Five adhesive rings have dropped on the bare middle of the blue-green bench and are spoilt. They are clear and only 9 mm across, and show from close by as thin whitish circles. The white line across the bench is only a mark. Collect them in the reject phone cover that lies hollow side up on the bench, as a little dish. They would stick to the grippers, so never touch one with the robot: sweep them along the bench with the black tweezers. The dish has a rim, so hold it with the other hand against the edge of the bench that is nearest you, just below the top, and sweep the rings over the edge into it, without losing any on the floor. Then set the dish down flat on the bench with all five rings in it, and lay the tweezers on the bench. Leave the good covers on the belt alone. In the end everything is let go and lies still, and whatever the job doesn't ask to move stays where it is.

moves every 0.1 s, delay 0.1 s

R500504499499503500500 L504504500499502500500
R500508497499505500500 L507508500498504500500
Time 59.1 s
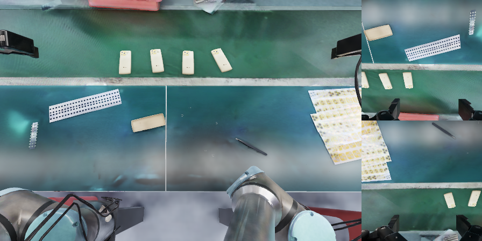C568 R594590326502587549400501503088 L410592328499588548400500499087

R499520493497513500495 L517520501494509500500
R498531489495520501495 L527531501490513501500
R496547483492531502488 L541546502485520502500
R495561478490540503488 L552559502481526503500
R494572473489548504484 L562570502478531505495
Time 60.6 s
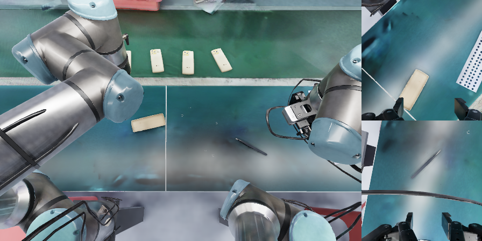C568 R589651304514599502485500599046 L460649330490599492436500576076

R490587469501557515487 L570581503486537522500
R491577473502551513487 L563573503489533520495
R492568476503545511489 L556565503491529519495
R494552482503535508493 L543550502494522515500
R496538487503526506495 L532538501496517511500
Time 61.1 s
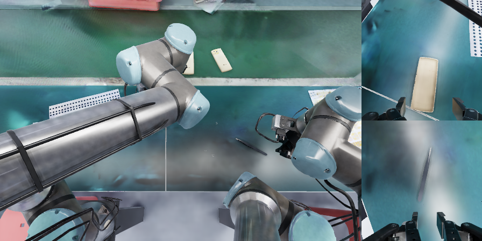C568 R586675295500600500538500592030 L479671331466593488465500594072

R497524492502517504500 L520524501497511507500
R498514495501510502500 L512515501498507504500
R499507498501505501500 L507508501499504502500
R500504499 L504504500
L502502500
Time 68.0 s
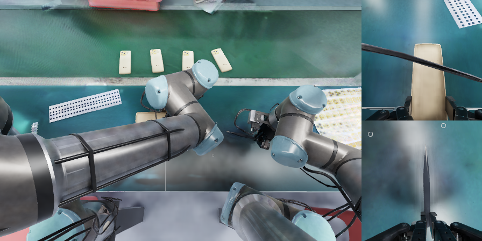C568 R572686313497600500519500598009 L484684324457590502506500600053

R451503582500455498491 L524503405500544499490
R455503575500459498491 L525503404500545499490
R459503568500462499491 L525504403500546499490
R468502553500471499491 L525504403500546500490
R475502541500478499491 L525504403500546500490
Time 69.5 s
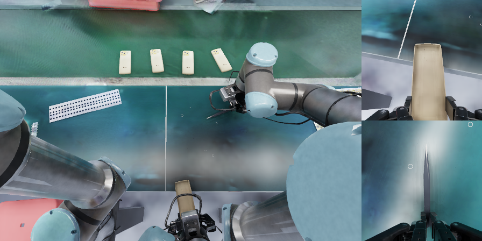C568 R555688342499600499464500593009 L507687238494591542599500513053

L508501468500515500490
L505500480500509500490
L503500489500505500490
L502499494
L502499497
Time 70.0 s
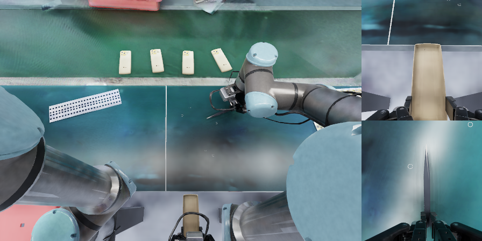C568 R555688342499600499464501593009 L509688231500591543600500500053

L501499498
hold
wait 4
R500506499500503500491 L500504501
R501511498500505500491 L500509502
R502514496500505500491 L500516504
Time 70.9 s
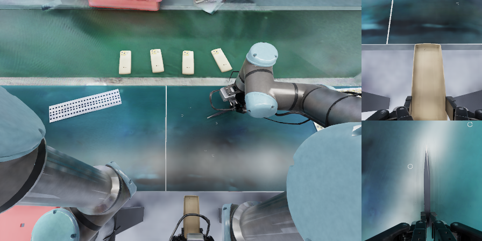C568 R555688342499600500465500594009 L510688230500591542600500499053

R502516495500505500491 L499523506
R505513483500504500491 L499522508
R507509472500504500491 L498519509
R511506456500507500491 L498513509
R513502444500510500491 L499508509
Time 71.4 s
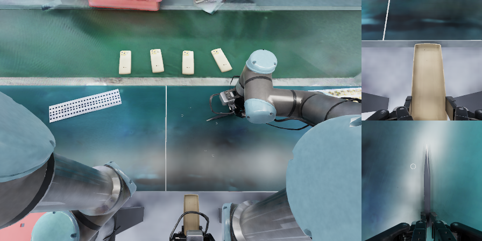C568 R556692337499600500470500595009 L509694232500591542600500499053

R514501432500516500491 L499505507
R514501423500522499491 L499503506
R510501417500529499491 L499502504
R507501414500535499491 L499501503
R500501413500541500491 L499501502
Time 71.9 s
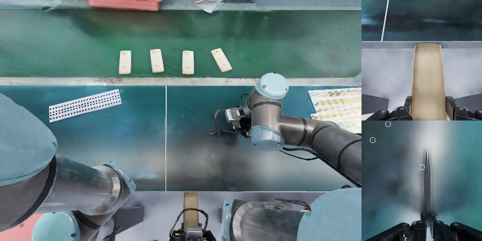C568 R560692315500600500491500600009 L509694233500591542600500499053

R494501413500545500491
R486501417500548500491
R480502420500550500491
R471502425500551500491
R464502429499551500491
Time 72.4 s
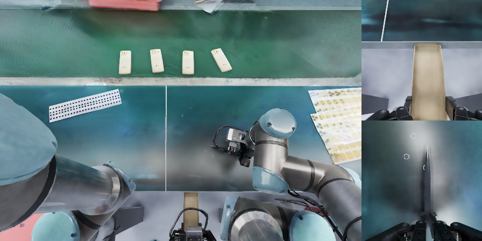C568 R557691290500600500539500592009 L509695233500591542600500499053

R456502434499551500491
R450502437499550500491
R449501447499537500491
R449501455500523500491
R458501467500505500491
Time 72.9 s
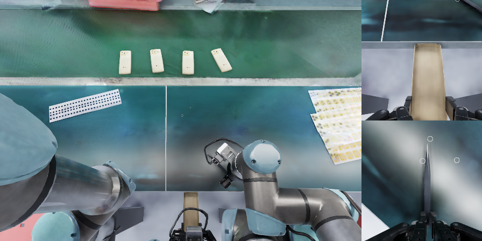C568 R543692272500600499577500564009 L509695233500591542600500499053

R467501477500491500491
R477500487500477500491
R484499495500466499491
R489499501499458499491
R493499506499453499491
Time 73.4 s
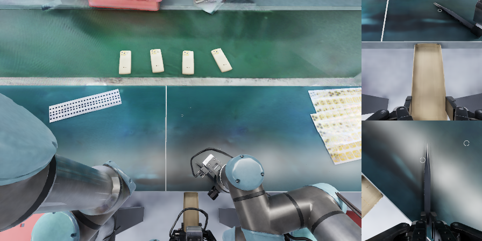C568 R534692266501600500564500577009 L509695233500591542600500499053

R495499510499451499491
R497500513499449499491
R497500514500451499491
R497500514500453499491
R497500511500462499491
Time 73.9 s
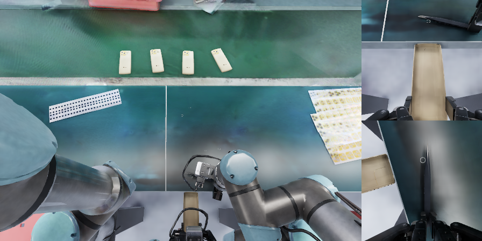C568 R533692269502600499518500598009 L509695233500591542600500499053

R497500509500470499491
R497499506500480500491
R498499504500488500491
R499499502500494500491
hold
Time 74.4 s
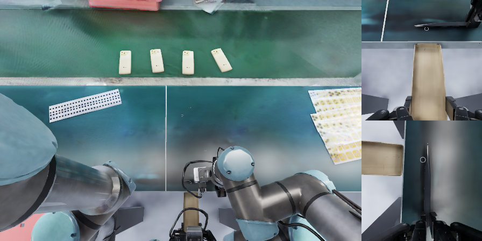C568 R533692271503600500494500600009 L509695233500591542600500499053

hold
hold
hold
R500501500
R500502500
R500502494
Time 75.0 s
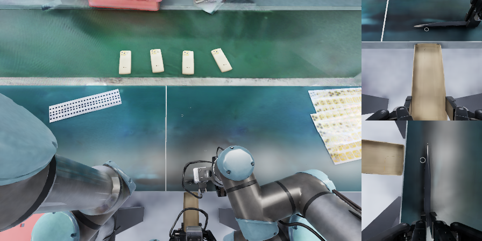C568 R532692271503600500492500600009 L509695233500591542600500499054

R500502489
R500501474
R500501461
R500500458
R500499460500500499491
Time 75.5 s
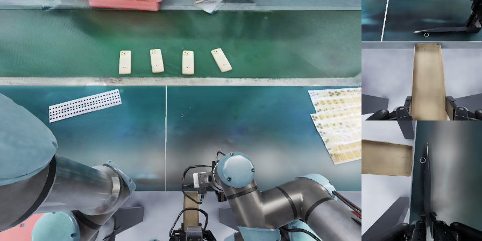C568 R532692265503600500492500600009 L509695233500591542600500499054

R501492473
R501484487
R504482499500505499491
R506481508500510500491
R511487515500521500491
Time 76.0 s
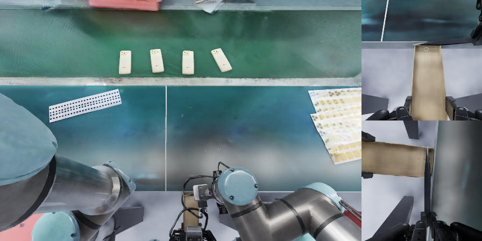C568 R533689260504600500494500600009 L509695233500591542600500499054

R516492520500530500491
R521496526500542500491
R526499531500551500491
R529501535500557500491
R532502537500561500491
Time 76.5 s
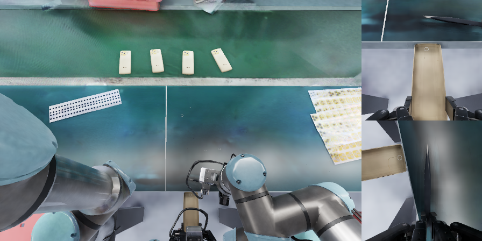C568 R538687267503600499532500595009 L509695233500591542600500499054

R533502538500563500491
R533502538500563500491
R530502534500557500491
R527502531500551500491
R521506524500540500491
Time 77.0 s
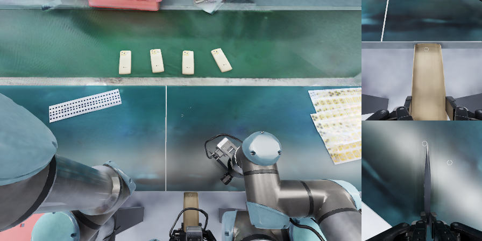C568 R548687278502600497582500558009 L509695233500591542600500499054

R516511518500531500491
R509514511500520500491
R504517506500512500491
R490514499500507500491
R477510494499503500491
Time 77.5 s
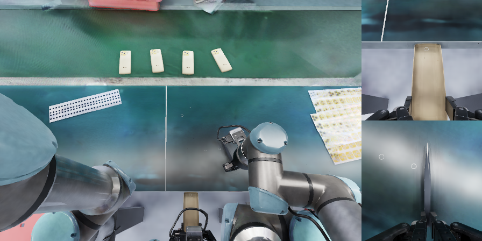C568 R551691282501600496594500535009 L509695233500591542600500499054

R469506491499498500491
R464503490499493500491
R466501492500484500491
R468500493500476500491
R475500496500467499491
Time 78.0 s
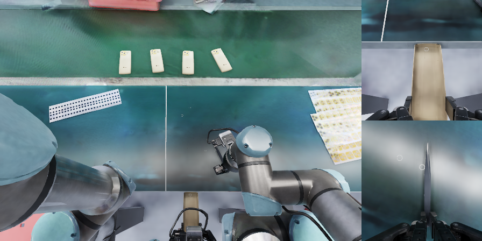C568 R542692280502600496591500542009 L509695233500591542600500499054

R481500498500460499491
R486500500500455499491
R489500500500452499491
R490500500499451499491
R490500498499450499491
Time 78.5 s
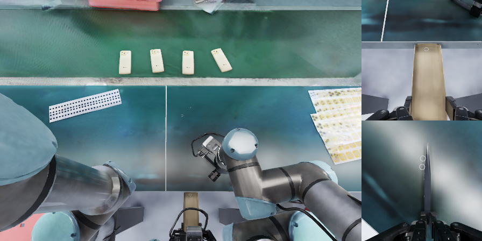C568 R537692279504600497564500577009 L509695233500591542600500499054

R489500494499450500491
R488500490500450500491
R489500484500452499491
R489500479500455499491
R492500478500464498491
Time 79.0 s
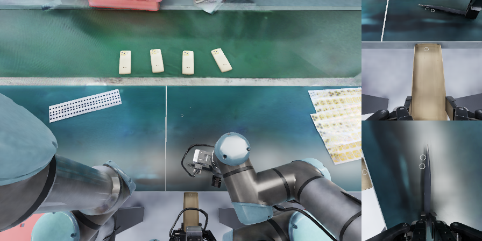C568 R533692277506600499517500599009 L509695233500591542600500499054

R494500479500472498491
R497501484500482499491
R498501489500489499491
R499501494500494500491
R500501496
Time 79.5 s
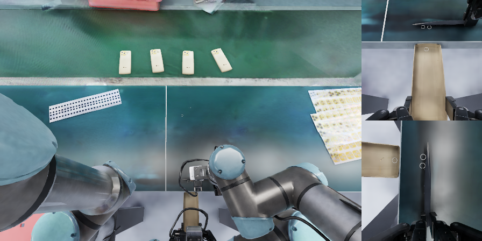C568 R532692272508600501493500600009 L509695233500591542600500499054

R500500498
hold
hold
hold
hold
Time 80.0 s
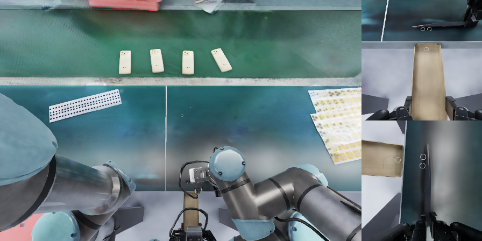C568 R532692271507600501492500600009 L509695233500591542600500499054

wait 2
R501501500
hold
R500501494
R500500489
R500500474500500499491
R500500460
R500499458
R501498460
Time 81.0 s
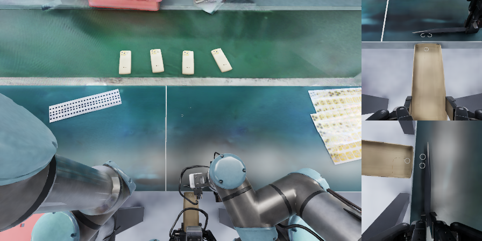C568 R531692265508600501492500600009 L509695233500591542600500499054

R501490476
R501483490
R500481509500503499491
R500481526500506500491
R500486549500513500491
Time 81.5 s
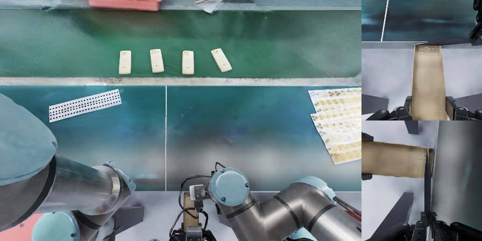C568 R532689260508600500493500600009 L509695233500591542600500499054

R500492568500518500491
R500496586500524500491
R500499600500528500491
R500501608500530499491
R501502613500531499491
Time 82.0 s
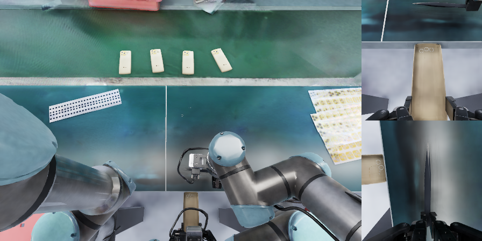C568 R531686283508600498516501599009 L509695233500591542600500499054

R501503615500532499491
R501504616500532500491
R501504612500531500491
R501503608500529500491
R501504592500525500491
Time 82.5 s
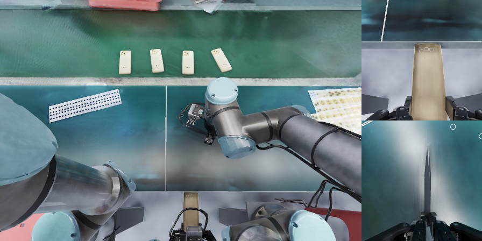C568 R532687317508600495547500588009 L509695233500591542600500499054

R501505576500521500491
R500511554500515500491
R500517537500510500491
R496516517500505500491
R491513504500501500491
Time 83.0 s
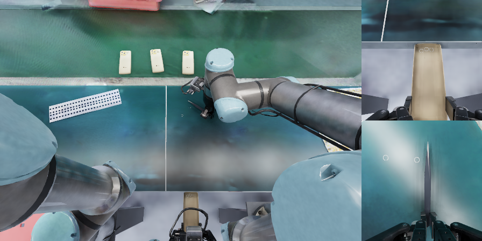C568 R532690335507600494562501579009 L509695233500591542600500499054

R484509491500495499491
R477505481500490499491
R476503477500481499491
R477502477500473499491
R479501478500464500491
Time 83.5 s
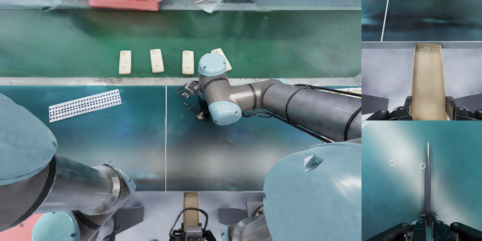C568 R527692332508600495554500584009 L509695233500591542600500499054

R500500500500500500491
R500500500500500500491
R503500503500506500491
R503495502500506500491
R502494501500504500491
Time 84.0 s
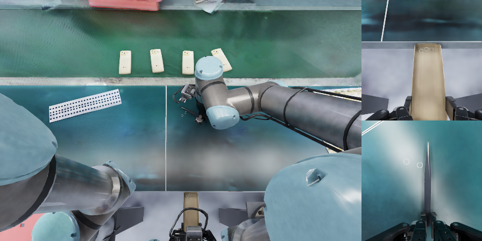C568 R526692331508600495551500586009 L509695233500591542600500499054

R501494500
R500495501
R500497501
R500498501
R500498501
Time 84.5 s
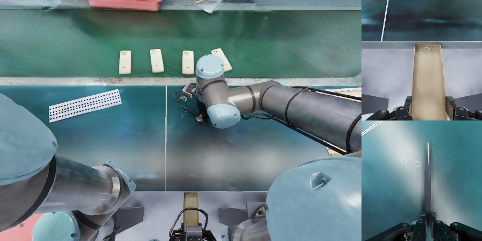C568 R526691331508600495553500585009 L509695233500591542600500499054

hold
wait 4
R500502499500499499491
R499504499499498498491
R495504495499491498491
R491504492499484499491
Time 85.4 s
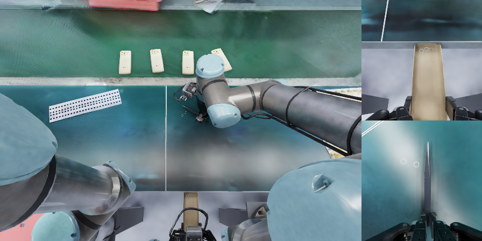C568 R526691331509599495552500585009 L509695233500591542600500499054

R487503488499473499491
R485502485499464499491
R485502482500456499491
R486501480500452499491
R489501476500451499491
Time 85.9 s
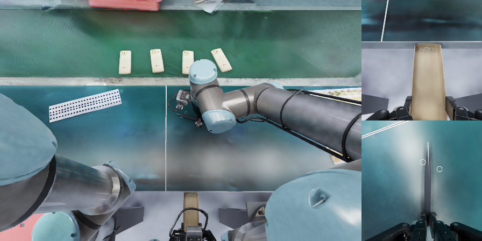C568 R522691328511599498521500598009 L509695233500591542600500499054

R491501473500452499491
R495501468500457499491
R499501464500461499491
R504501458500468499491
R507501454500474499491
